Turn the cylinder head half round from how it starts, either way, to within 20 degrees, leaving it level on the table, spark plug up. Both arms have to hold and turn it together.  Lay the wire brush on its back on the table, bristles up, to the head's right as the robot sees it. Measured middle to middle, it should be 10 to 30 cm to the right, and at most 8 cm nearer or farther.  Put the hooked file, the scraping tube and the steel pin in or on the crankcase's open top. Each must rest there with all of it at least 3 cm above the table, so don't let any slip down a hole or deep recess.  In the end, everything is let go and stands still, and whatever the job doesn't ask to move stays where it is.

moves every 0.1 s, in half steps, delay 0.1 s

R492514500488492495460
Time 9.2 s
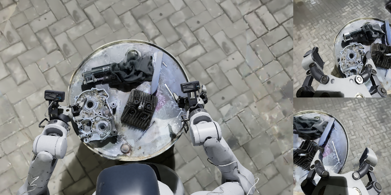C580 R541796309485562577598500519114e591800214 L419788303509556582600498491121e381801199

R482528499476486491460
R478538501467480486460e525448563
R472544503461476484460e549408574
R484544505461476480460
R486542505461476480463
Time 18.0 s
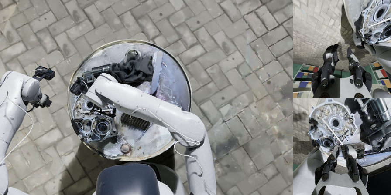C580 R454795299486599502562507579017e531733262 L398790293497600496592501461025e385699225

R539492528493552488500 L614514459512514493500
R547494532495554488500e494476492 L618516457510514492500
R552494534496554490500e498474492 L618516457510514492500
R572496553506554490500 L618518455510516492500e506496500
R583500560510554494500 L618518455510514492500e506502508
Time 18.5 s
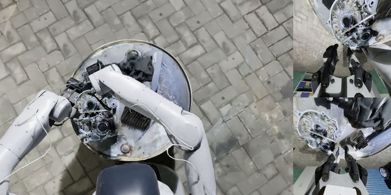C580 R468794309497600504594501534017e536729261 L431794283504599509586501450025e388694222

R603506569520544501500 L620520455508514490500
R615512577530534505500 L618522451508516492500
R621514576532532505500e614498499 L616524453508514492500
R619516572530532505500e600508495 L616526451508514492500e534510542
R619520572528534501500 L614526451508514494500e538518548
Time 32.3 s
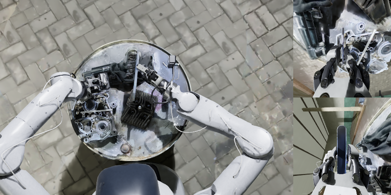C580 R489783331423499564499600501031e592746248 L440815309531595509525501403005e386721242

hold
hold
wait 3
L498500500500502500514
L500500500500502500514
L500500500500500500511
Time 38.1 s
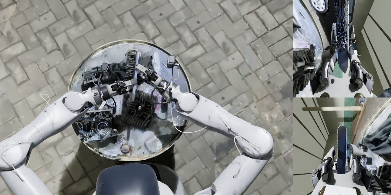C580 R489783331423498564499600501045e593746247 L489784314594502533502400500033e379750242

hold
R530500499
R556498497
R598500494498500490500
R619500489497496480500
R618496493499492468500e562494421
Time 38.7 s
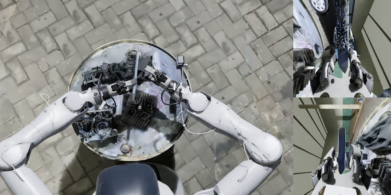C580 R504783328421505561506600500045e600745239 L489784314594502533502400500033e379749242

R602498493500488456500e545492432
R592494496500488454500 L517508489505502516490
R584490498502486454500 L533514477509506532490
R580496496500486454500 L548510466512510541490
R580496496500486454500 L552512464514510547490
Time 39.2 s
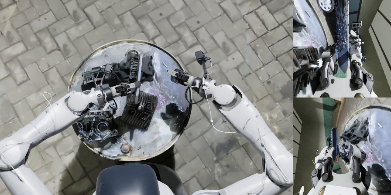C580 R526785325422542548548588502045e608740227 L494788311593520531522403495033e381744243

R578496494500484452500 L552510460514512547490
R578498494498484452500 L552510462514512545490e533456516
R574500493498484452500e496484502 L552512464514510547490e541460518
R572500493500484452500e494486504 L554510462514510545490
R568498491500484454500 L556506461514512545490
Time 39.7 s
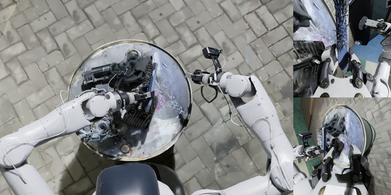C580 R546786321442574535581558512045e608734225 L505793302579555527561423482033e392731248

R570500491498484452500 L554512462514512547490
R572502491498484452500 L554512464514512547490
R572500491498484452500 L552512466514512547490
R564500491498484456500 L552512466514512547490e604466509
R556500493500486460500 L554514466514512547490e612472503
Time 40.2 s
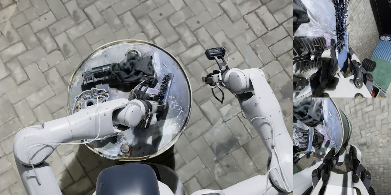C580 R564787318474593527595519525045e605728226 L517798293550582529586459468033e415719251

R548502494499488468500e494490504 L556528465514510545490
R538502492497490474500 L554542466516510545490
R518502497499496486500 L541578474510510535490
L527604487507506522490
L506608496501500512490
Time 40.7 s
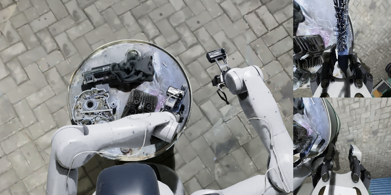C580 R572787317490596525595502531045e604725227 L528813286523591535591493459033e441719250

L502596496
Re494484500 L498574502
Re492482500 L498558496
L500538498
L500526500e498526506
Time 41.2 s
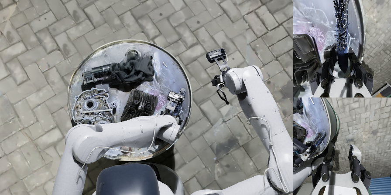C580 R572788317491596525595501531045e603724227 L528830285521591535591494459033e447730252

L502512502e496518506
L500506498
hold
hold
hold
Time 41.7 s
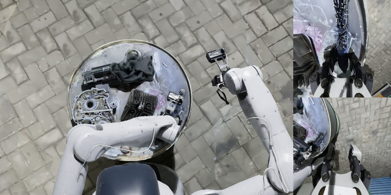C580 R572788317490596525595501531045e603723227 L528832286521591535591494459033e447732253

hold
R500500500500500500490 L500500500500500500518
R500500500500500500490 L500498500500500500518
R500500500500500500494 L500498500500500500515
hold
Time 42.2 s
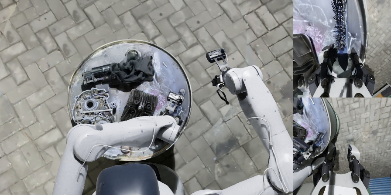C580 R572788317490596525595501531036e603723227 L528832286521591535591494459049e447732253

R498500500
Re494486498
Re494484498 L500466500
L500434500
L502396506
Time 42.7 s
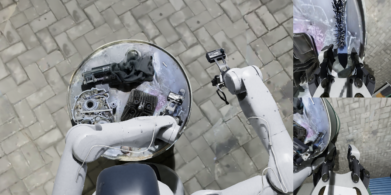C580 R572788317491596525595501531036e602722227 L528826285521592534591494459050e445728252

L498376504
L459396520488494501500
L420428532476490505500
L389466553470486507500
L381494555466484508500
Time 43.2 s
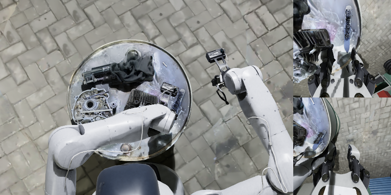C580 R572788317490596525595501531036e602721227 L511805290516598516594490466050e435716251

Re494486498 L373508556465482510500
Re492484498 L377510552465482510500e461532518
L384512551465484510500e469544523
L394516545466484506500
R461510480496514502500 L427536531478488505500
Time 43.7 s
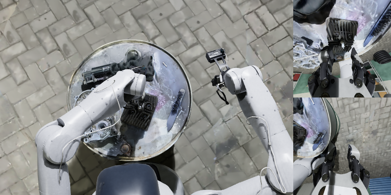C580 R572787317491596525595501531036e601719227 L483807300507599487598490480050e428720253

R422522460492528506500 L459556520490492504500
R390528445490530506500 L486554503
R383530441490536506500 L496544500
R377532438488536505500 L500522500
R379534438486534505500e476514543 L500508498
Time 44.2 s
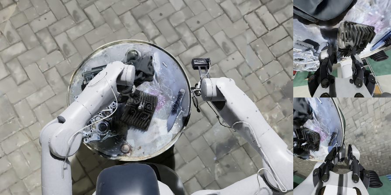C580 R546794304492598520600509496036e596717231 L478817303507598483598491484050e428728256

R379534438488534505500e460498546
R377536436488536507500
R383536439488536501500
R383536439488544499500e384428537
R375540430486548499500e370436536
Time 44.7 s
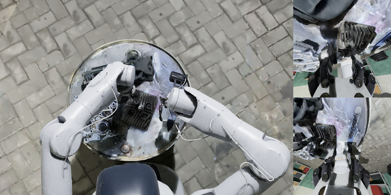C580 R518800291488599512593515466036e582711240 L478817303507598483598491484050e428728256

R369546426484552499500e351434529
R401564439488542497500e361454528
R434580457492532494500e381476529
R481572477496514490500e425498523 Le510492496
R508554496498502492500 Le510490496
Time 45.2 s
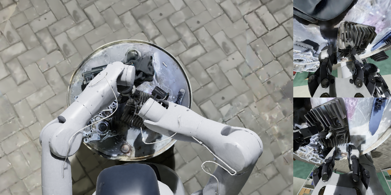C580 R497813280489599507581513443036e561703246 L478818303507598483598490484050e428728256

R512526505
R510510504
R508502506
R508502506
R508502506
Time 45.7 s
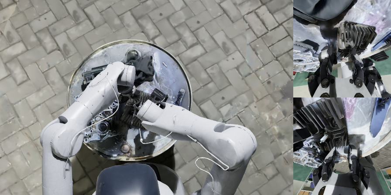C580 R497817280490599506581512443036e558705248 L478817303506598483598491484050e429727256

R506500504
R504500502
hold
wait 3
R502504500 L500506500
R502510500 L500510500502498498500
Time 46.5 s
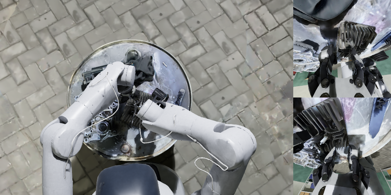C580 R498817281491599507581512442036e558705248 L478817303506598483598491484050e429727256

R502514500500498500500 L500514500504498498500
R502510500 L498510496
R500508500e486494497 L500510496
R500510500500498502500e482492497 L500512498500498500500
R502512502 L500514498502496500500
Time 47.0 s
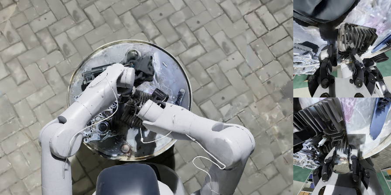C580 R498819281490599507582513444036e557705248 L478820303507599486598491485050e428727256

R502508500 L500510496
R500508498 L500510496
R500510498 L500512498502500498500
R500514500 L500516498
R500510500e486498501 L498510496
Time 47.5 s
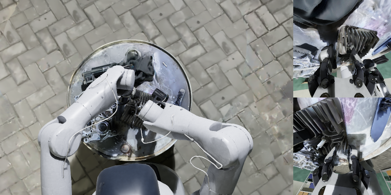C580 R498822281490599507582513444036e555705249 L478823303508599489598491486050e427728256

R500510500e484498499 L500510498500498500500
R502510500 L500512498502498500500
R500510500 L500516496
R500508500 L498510496500500500500
R500510500 L498506498
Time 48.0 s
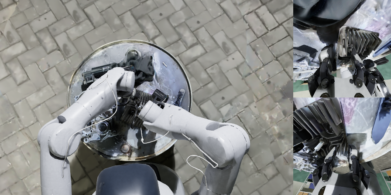C580 R498824281490599507582512444036e553705249 L478825303508599490599491486050e427729256

R500512500
R500514500
R500508502
hold
hold
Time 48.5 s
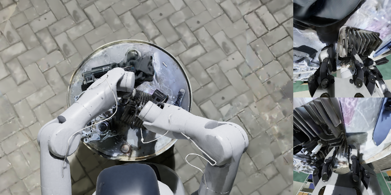C580 R498826281490599507582512444036e553707250 L478825303508599490599491486050e427729256

hold
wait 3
R500500500500498500464 L500500500500500500460
R500500500500498500464 L500500500500500500460
R500498498498500500478 L500500500500500500464
R500498498498500500484 L500498500500500500473
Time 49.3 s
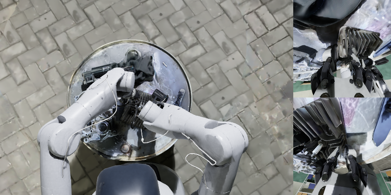C580 R499826281490599507582512444016e553707250 L478825303508599490599491486029e426728256

R504488502500490500484 L498488496502490500472
R510478506500480500484 L494478494502480500472
R513480515500472502490 L492480492502470498490
R517490519502464502490 L492488492502462498490
R517496519500462502490 L495494486500462500490
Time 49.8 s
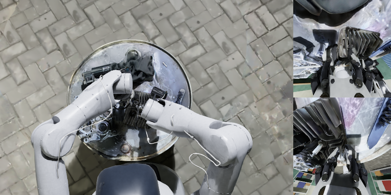C580 R502824283490599505592512464016e556707250 L477823300510599492599491508029e420727255

R517496519500462502490 L497494486500462500490
R515496519500462500490 L499496484502460498490
R515498519498462500490 L501496482502460498490
R511498519498460500490 L501496482500462498490e482484493
R511498521500460500490 L503496482500462498490e494470490
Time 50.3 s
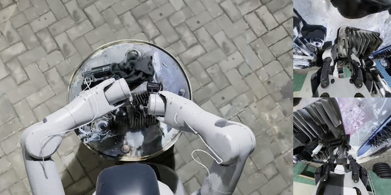C580 R506823288489599500599511500016e558708250 L477823294513599495589491544029e411727254

R505496524500460502490 L499492486502460502490
R505496522500460500490 L501494484502460500490
R503498524500460500490 L503494484502462500490
R499498524500460500490e499518512 L503494484502460500490e525446485
R499498524500460500490e501520514 L505494486504460502490e533446483
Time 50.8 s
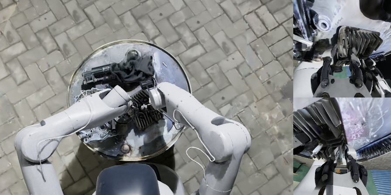C580 R508823294490599496592511538016e555710252 L479823288514599499566491575028e411720252

R493498522500462502490 L501492486504462504490
R493496524500462500490 L505494486502462502490
R491498524500460500490 L507496486502460502490
R489498524500460500490 L509496488502460502490
R487498519500460500490 L509496486502462500490e431590523
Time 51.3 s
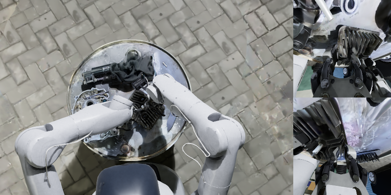C580 R507823300491599492572512569016e552714255 L481822284511599505534491594028e414718251

R487498519500460500490e493524514 L513498485500460498490
R489500516500460498490e495526514 L517502481498458496490
R487500515500460500490 L519500485498458496490e479590511
R485498517500460500490 L519498487498458496490
R483498515500460498490 L521498489500458498490
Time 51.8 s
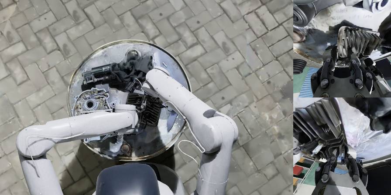C580 R503823304494599490541512590016e549719258 L485822280509599509497491600028e405738255

R483500515500460498490 L520498491500460500490e516546507
R483502511500462498490 L518500493500464500490e516548505
R485504511500468498490e492524510 L518504497500468498490
R490510508500478500490e498524510 L512510499500478500490
R492514506500486502490 L508514500500486500490
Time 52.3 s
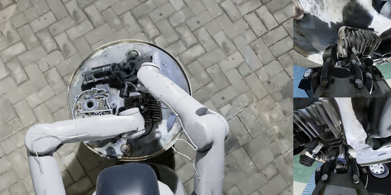C580 R499825307498599488510512599016e544724260 L489824278505599511466491594028e408748256

R496508504500492500490 L506508502500492500490e504530498
Le500526498
hold
hold
hold
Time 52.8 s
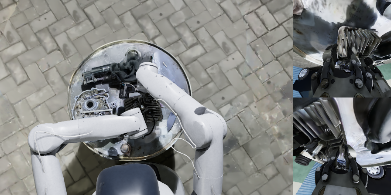C580 R499825307499599488508512599017e544726261 L490824278505599512464491593028e409751256

R500498500500500500525 L500502500500500500514
R500498500500500500525 L500502500500500500513
R498498500502500500520 L500502500500500500511
hold
R500470500500502500500 L498472500500504500500e494506498
R502440502 L496444500500508500500e490494498
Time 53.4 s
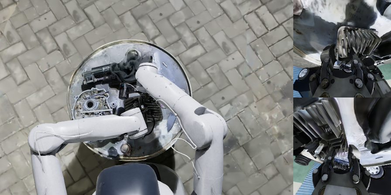C580 R499823306499599488509512599039e545724260 L489823278504599511465491593040e408751256

R512442503502528500500e533476489 L492450502500530498500
R524462499502552498500e544482492 L482468503502552500500
R528480491498560500500 L474480505502556500500
R526484491498560498500 L474484505502558500500
R531490489498558496500 L474488509502558502500
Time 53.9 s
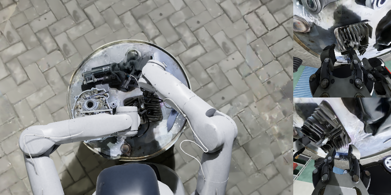C580 R503814306495599489549512586039e552719258 L484815278509599508509491599040e402748254

R531494487498558498500 L475490511502556502500
R531498485498560498500e545494490 L475494515502556502500e478464493
R529500483498560498500e548498490 L473496519502556502500e482460493
R519500477496560500500 L471494525504556502500
R519498477498558500500 L477496525502556502500
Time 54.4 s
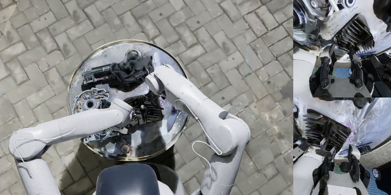C580 R509813302492599490588512546039e561717255 L477814281510599504561491579040e398740252

R517498475498558500500 L483498525500556500500e553316482
R517500473496560500500 L466494534506568506500e567320477
R511500470496558500500e553514488 L454494540506578510500e567356477
R507498470498558500500e555518488 L446494542503590512500e561396481
R501500468496558502500 L446494542503598514500e563420487
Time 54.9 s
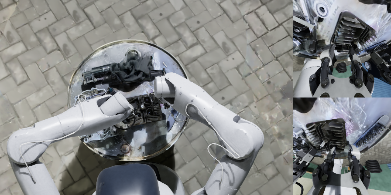C580 R511813295488599494599512492039e571717252 L480815286517598503583484553040e404723251

R501502468496558502500 L446494540501602518500e566438491
R497502468496558502500 L448496538501606520500e570454495
R495502468496558502500e503468480 L452496536501604520500e566474501
R499500474498560498500e485452479 L460498534503596518500e558492507
R495500472498562496500 L480498535503576512500
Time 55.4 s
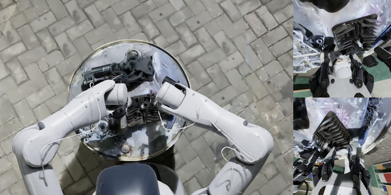C580 R509813288482598498580514442039e576715248 L474814295511599495598488481040e415716251

R495502474498564496500 L505498530504560504500
R493504476498562496500e457442478 L513502527502556502500
R493506478498556496500e457454484 L515506523502558500500
R491508482498556498500 L519508521502558500500e523536515
R487512483498554498500 L519510515502554500500e521538513
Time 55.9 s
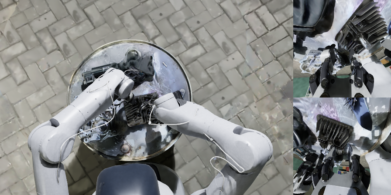C580 R505814284482598507534513407039e573712246 L476814302505600493572491431040e425720253

R483512483498550500500e644780555 L528512511500552498500
R483510483494560510500e610742537 L522512509500544498500
R500510490492564510500e561668513 L518510509502536498500
R499514484492540508500e522580501 L512508507502528500500
R491510488496522502500 L512506505500520500500
